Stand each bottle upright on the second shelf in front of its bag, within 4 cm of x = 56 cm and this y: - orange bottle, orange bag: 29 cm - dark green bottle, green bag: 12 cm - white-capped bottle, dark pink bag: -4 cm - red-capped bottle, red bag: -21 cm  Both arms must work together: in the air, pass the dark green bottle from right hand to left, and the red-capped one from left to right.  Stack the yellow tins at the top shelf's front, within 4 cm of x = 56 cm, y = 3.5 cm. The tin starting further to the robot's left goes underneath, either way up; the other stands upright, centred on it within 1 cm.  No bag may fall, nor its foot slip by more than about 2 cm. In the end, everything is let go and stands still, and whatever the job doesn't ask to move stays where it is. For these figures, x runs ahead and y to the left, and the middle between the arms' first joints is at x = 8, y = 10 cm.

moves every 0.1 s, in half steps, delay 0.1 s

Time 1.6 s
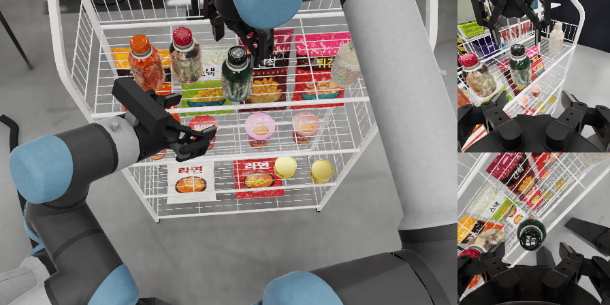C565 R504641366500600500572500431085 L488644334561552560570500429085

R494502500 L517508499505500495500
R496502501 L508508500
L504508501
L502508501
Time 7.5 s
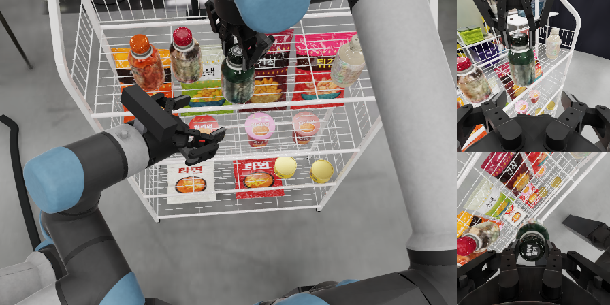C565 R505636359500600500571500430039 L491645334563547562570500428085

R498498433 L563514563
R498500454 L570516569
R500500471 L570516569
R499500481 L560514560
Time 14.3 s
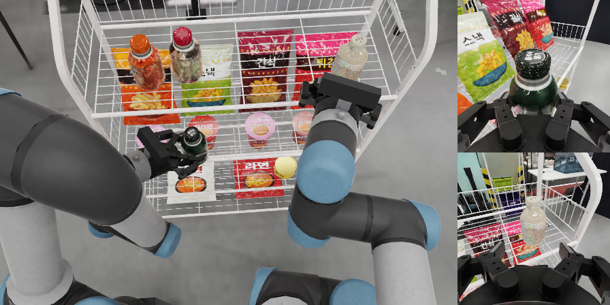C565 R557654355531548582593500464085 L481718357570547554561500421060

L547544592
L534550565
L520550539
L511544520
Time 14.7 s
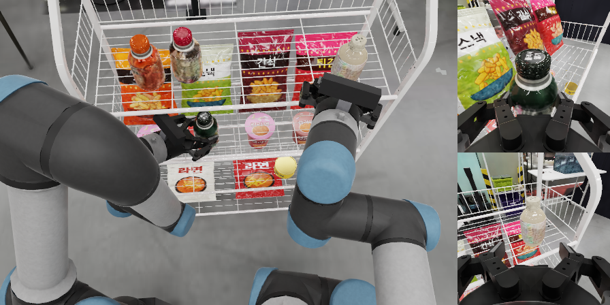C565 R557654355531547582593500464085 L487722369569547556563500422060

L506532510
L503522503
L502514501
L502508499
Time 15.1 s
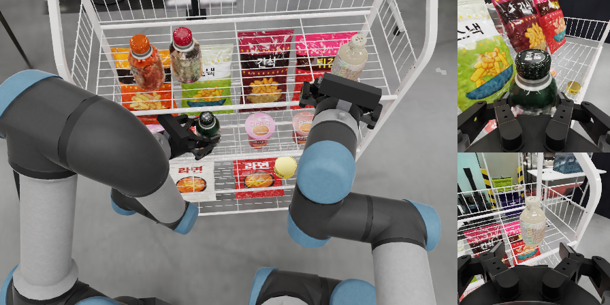C565 R557654355532547582593500464085 L488726371569547556563500422060

L501506498
L501504498
hold
hold
R506504516 L501502498498500499525
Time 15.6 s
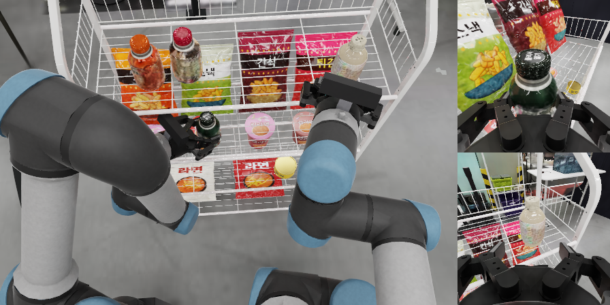C565 R557654355532548582593500464085 L488727371569547556563500422060

R510508530 L501502498500500500525
R518514547 L501502498500500500525
R523516560 L501502498500500500525
R521516560 L501502498500500500522
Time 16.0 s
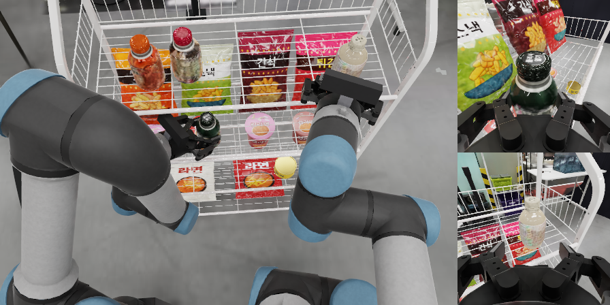C565 R559655358532548582593500464085 L488727371569547556563500422071

R520514555 L501502498498500501507
R513510541
R510506525
R504502514
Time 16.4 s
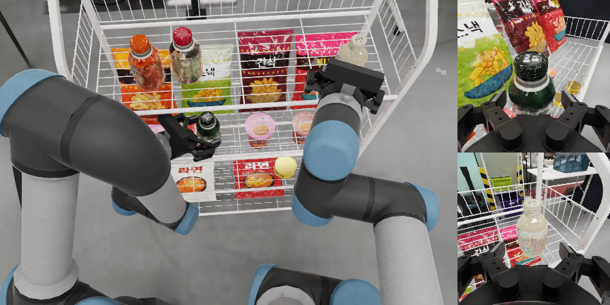C565 R561657365532548582593500464085 L489727371569547556563500422085

R502500507
hold
hold
hold
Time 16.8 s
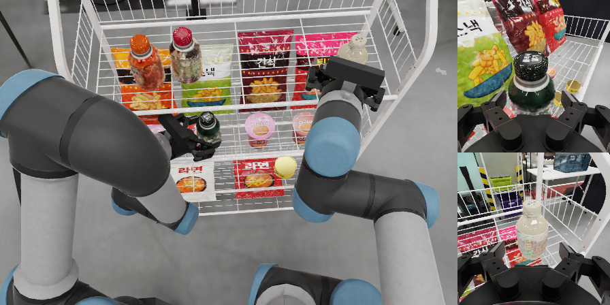C565 R562657366532548582593500464085 L489727371568548555563500422085

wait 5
R506506516 L484496489
R512512532 L469490477
R517516550 L446484456
R522520564 L425476440
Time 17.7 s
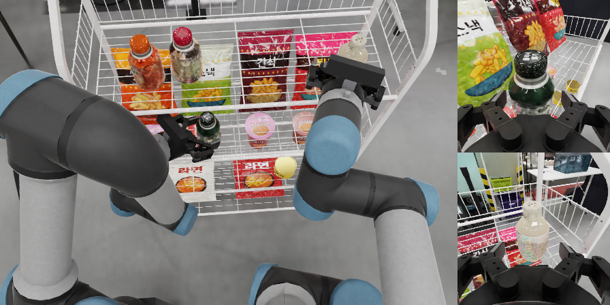C565 R562657368532547582593500464085 L487727370568548555563500422085

R522520562 L417474433
R521520558 L414472430
R518516547 L424476439
R515512537 L435478449
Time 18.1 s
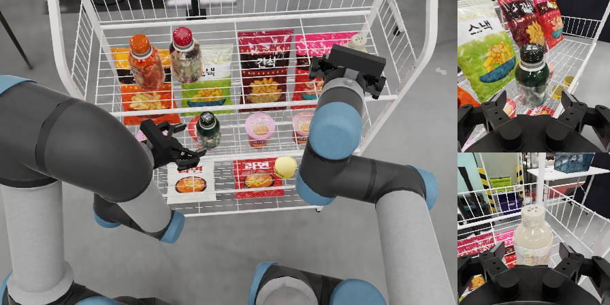C565 R565660375532547582593500464085 L478724362568548555563500422085

R510508524500500500460 L456484465
R506506514500500500460 L471490477
R502504507500500500460 L485494487
R501502504 L491498493
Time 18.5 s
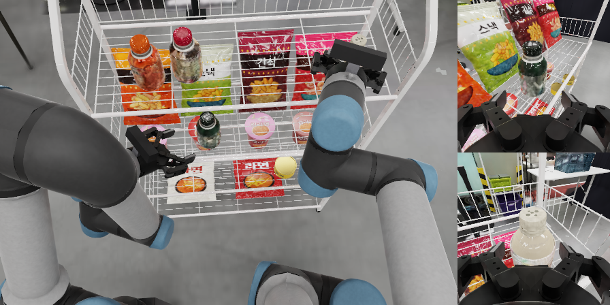C565 R566661378532547582593500464078 L472722357568547555563500422085

R501500502500500500460 L497500497
R499500502500500500460
R500500500500500500460
R500500500500500500460
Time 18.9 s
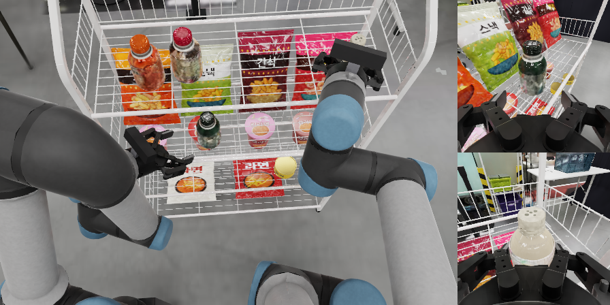C565 R566661379532547582593500464055 L471722357568547555563500422085

R500500500500500500460
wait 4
R497482495
R495466488
R494450484
R491440479
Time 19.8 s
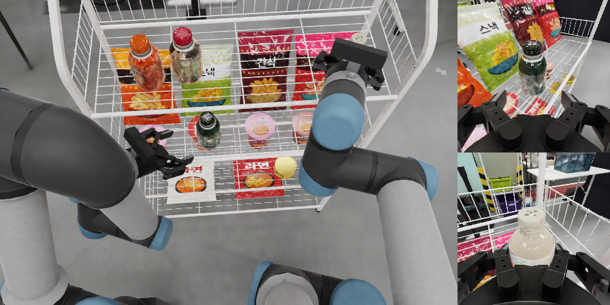C565 R566660378532548582593500464055 L471721357568547555563500422085

R492450483
R493464488
R496478493
R497488495
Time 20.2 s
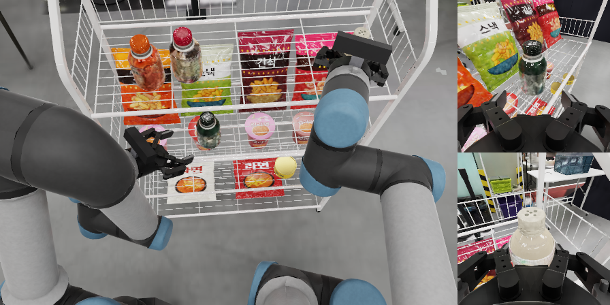C565 R565654377532548582593500464055 L471722357568547555563500422085

R497494497
R499496498
R499496498
R499496498
R498496499
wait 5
R485498479 L489492478499502502500
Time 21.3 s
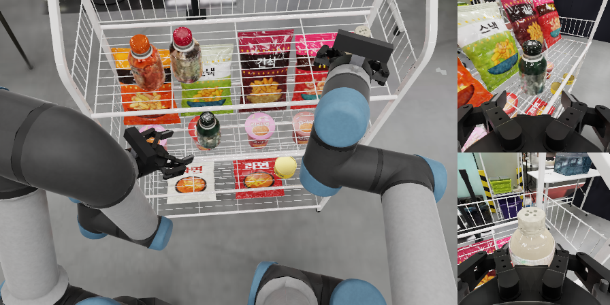C565 R565653376532547582593500464055 L471722357568548555563500422085

R472498459500502500490 L478484459497502503500
R447496423500506500490 L462466421493504509500
R426496392500508500490 L448448390490504514500
R407498364500510500490 L446416379486500519500
R394500344500512500490 L447390377481494524500
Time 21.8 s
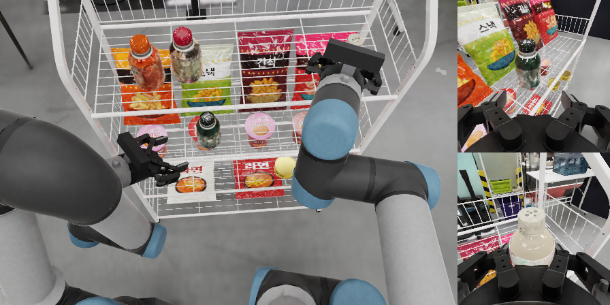C565 R559652369533547582593500462055 L467718349568551553562500422085

R392520350500510500490 L465364403478484525500
R420522386501508498490 L476382429483484522500
R423540397501506498490 L489358449481474524500
R427578426 L501334467479466523500
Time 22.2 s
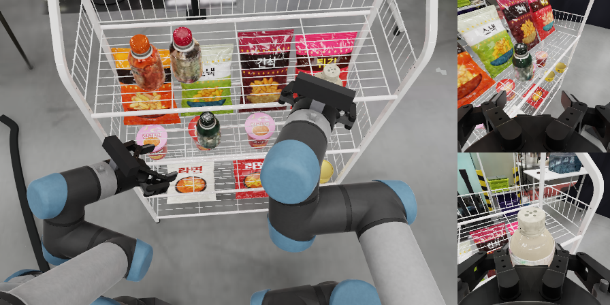C565 R547652352537547580591500458055 L463705338560561551565499424085

R425616442 L510308480477460525500
R424654460 L514286485472454525500
R424682475 L518270488470450525500
R426700483500498500490 L517258490468448524500
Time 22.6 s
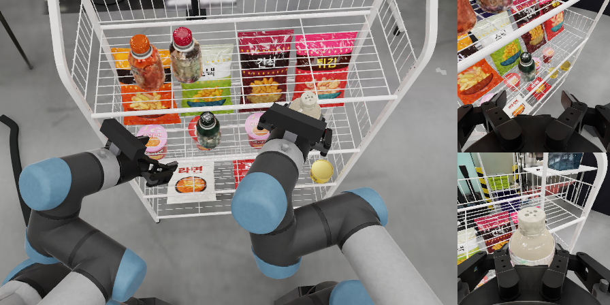C565 R538664345538547580590500457055 L464686336546572552575499434085

R427708486 L517254490469448522500
R428710488 L517262499467446522500
R428710488500496500490 L519276505466444519500
R441696504 L522310531462440518500
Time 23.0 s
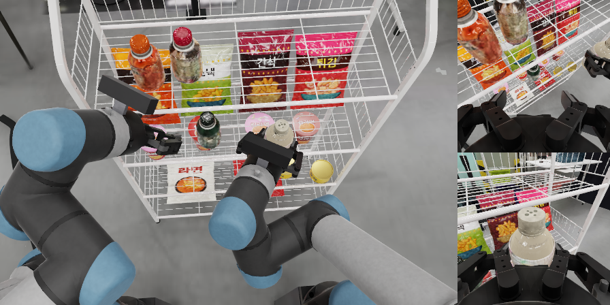C565 R530685344537547580591500458055 L467661336530581550587499450085

R451680520498496499490 L527342553458434515500
R474648557498494499490 L529388581455430512500
R494620590498494499490 L531426604454426510500
R517586625500492500490 L531468627453422506500
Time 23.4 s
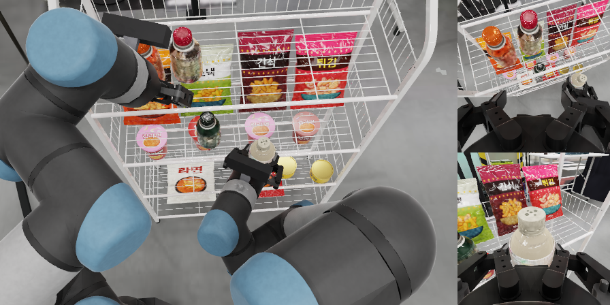C565 R522710347536547581591500459055 L470638341510592539597499478085

R533560650500492500490 L531498642451420503500
R541546652501492498490 L530520647453422497500
R543540645501494498490 L530532647455424496500
R535544612 L526536636460432493500
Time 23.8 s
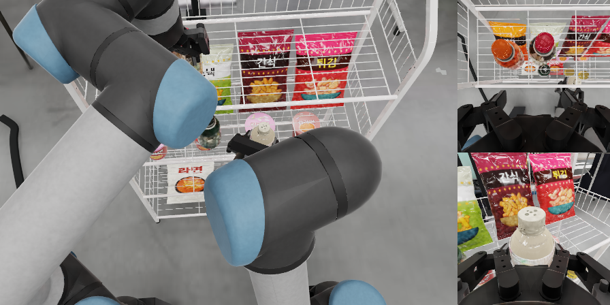C565 R524718363533547582593501462055 L474636357498598521599500510085

R527550580 L524534623465440490500
R520548549 L518528599474452491500
R511546526 L515524581479462492500
R509532513 L510516555485474494500
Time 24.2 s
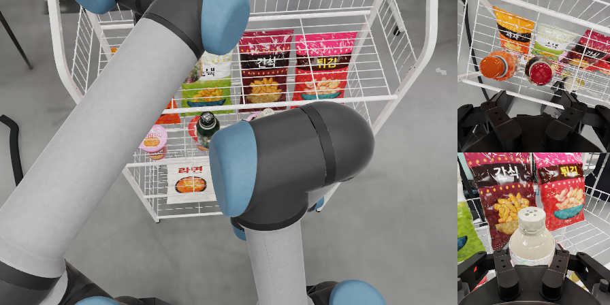C565 R527723375532547582593500464055 L478640372498600505594500535085

R505522505 L505508533490484497500
R503514503 L503504518494490498500
R504508501 L502500509
R504504501 L501498504
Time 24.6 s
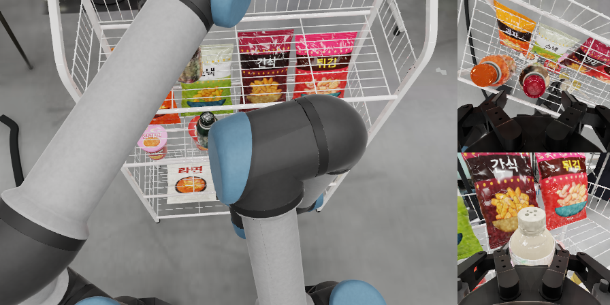C565 R528726376532547582593500464055 L478642377500600500590500543085

R504504499
R502502499
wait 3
R502502499
R502502499
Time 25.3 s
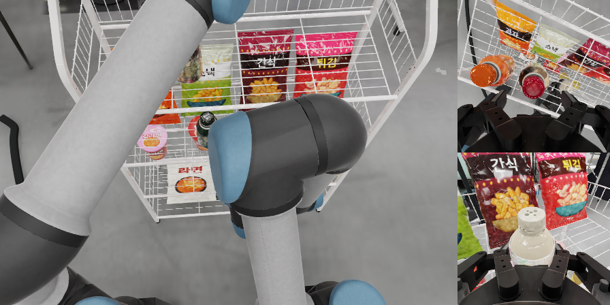C565 R528726376532547582593500464055 L479642377500600500590501544085

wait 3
R502502499500498500530 L497514503500500500479
R500502500500498500530 L495526509500500500479
R500500500500498500530 L493534510500500500479
R500500500500500500530 L492538512
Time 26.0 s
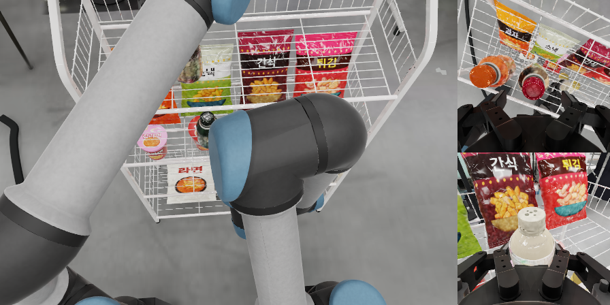C565 R528727376532547583593500464058 L478643378500600500590500544078

R500500500500500500524 L493534510500502500492
R500500500500500500509 L493530509
R491496479 L496522505500502500460
R483490458 L497516503500500500460
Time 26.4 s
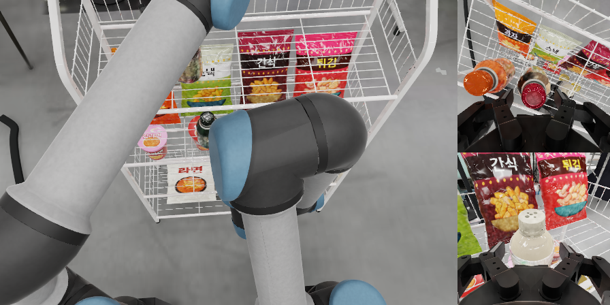C565 R528727376532547583593500464085 L477646379500600500590500544064

R467480418 L499510502500500500460
R454468383 L500506500
R442444357499494502500 L500504500500500500460
R436420341499490502500 L500504500500500500462
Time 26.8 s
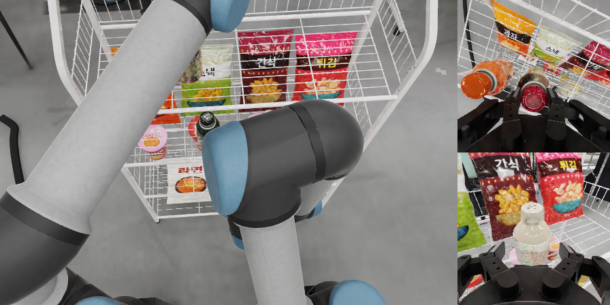C565 R525725367532547582593500464085 L477647380500600500590500544038

R439388346499480502500 L500504500500500500462
R441362355500474500500 L500504500500500500462
R450334380500458500500 L500490500
R457316403500446500500 L498476499
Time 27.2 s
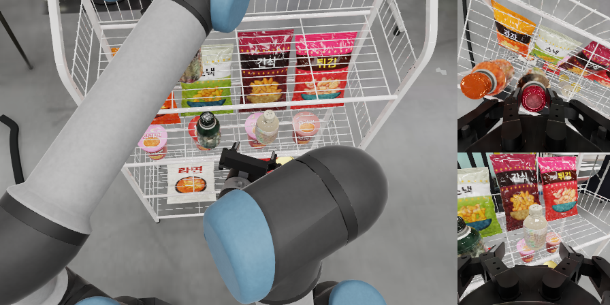C565 R517712350526547584596500471085 L477647380500600500590500544038

R465304432500430500500 L499458498
R470296452500420500500 L500442500
R474292468502414501500 L500438500
R478290475502410501500 L500438500
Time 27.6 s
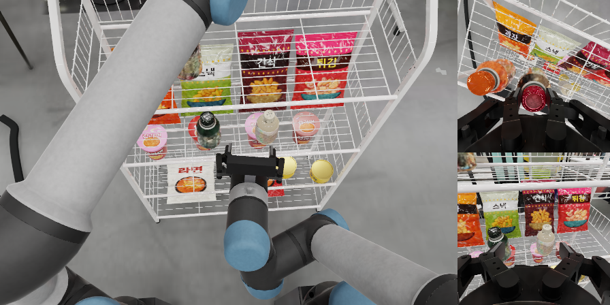C565 R513693342507548588600500492085 L477644380500600500590500544038

R479296478504412501500 L500454500
R481300480504414501500 L500468500
R483316481504422501500 L500482500
R482328483506428502500 L500490500
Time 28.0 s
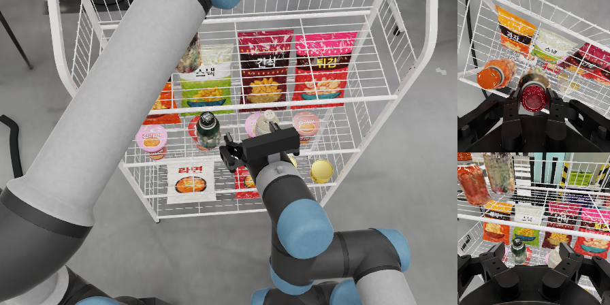C565 R511667340473549583595500532085 L477638380500600500590500544038

R484354483505442504500 L500494500
R487378486505454504500 L500496500
R491414489505470504500 L500496500
R494444492503482503500
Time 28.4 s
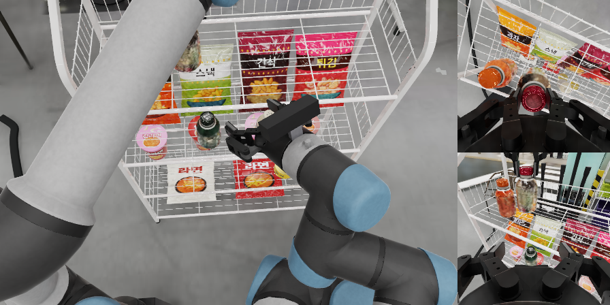C565 R509650339452548573583500555085 L477637380500600500590500544038

R495468495501490502500
R497482495
R497490497
R497492497
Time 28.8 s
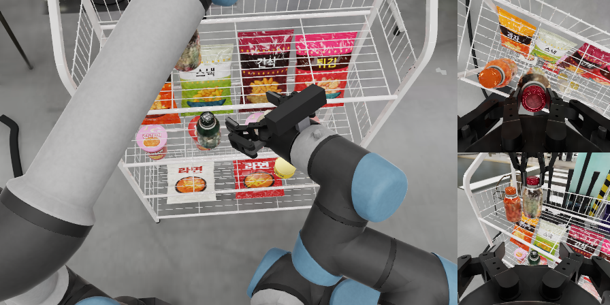C565 R509645338447547570580500560085 L477637380500600500590500544038

R497494497
R499494498
R499496498
R499496498
R497496497
R497496497
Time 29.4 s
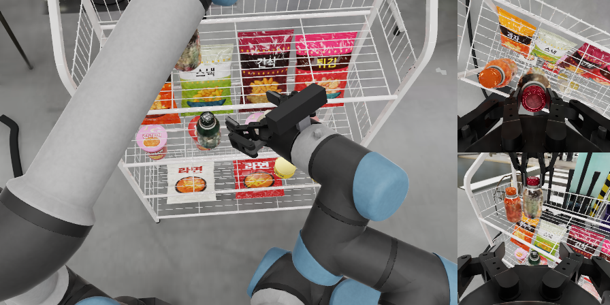C565 R509645338447547570580501560085 L477637380500600500590500544038

R497496497
R497496497
R499496498
R499496498
R499496498
R499496498
hold
L516500481500496500490
L529498462500492500490
R488502513 L555496428500486500490
R477506529 L576494399500480500490
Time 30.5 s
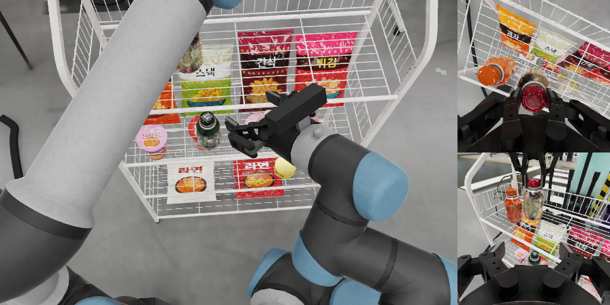C565 R509645338447547570580500560085 L479637378500600500589500545038

R461510551 L587492383500476500490
R445518572 L590490378500476500490
R439520578 L581492390500478500490
R436522580 L569492401500480500490
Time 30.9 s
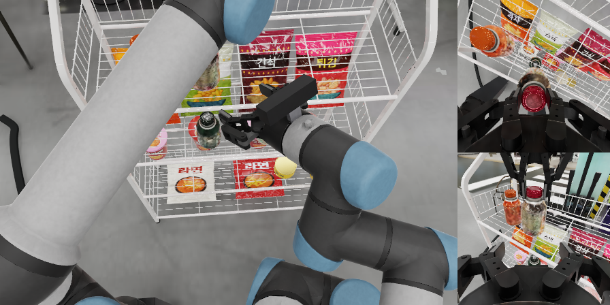C565 R505645343447547570580500560085 L489636365500600500585500553038

R443520569 L553494423500484500490
R452516559 L540494438500488500490
R464512546 L526494459500492500490
R474510534 L515496475
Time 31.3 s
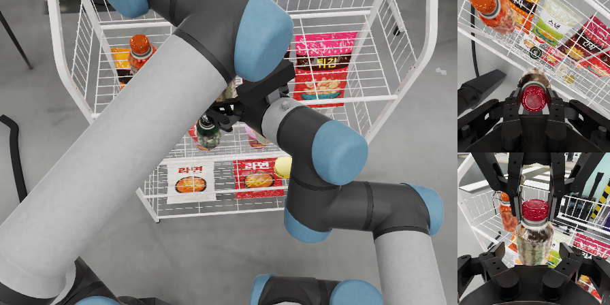C565 R498647352447547570580500560085 L496636356500600500581501559038

R483506522500500500460 L508496486
R490504514500500500460 L505496491
R493504509500500500460 L502496494
R496502505 L500496494
